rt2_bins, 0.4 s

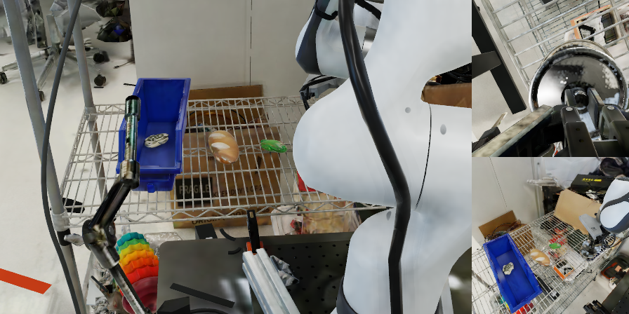R 542 -55 88, 3 12 -99, 94 -34 -1, 17. Camera -456 200 713, 85 -3 -53, -3 -100 0

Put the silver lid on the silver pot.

0 129 131 116 128 128 128 255
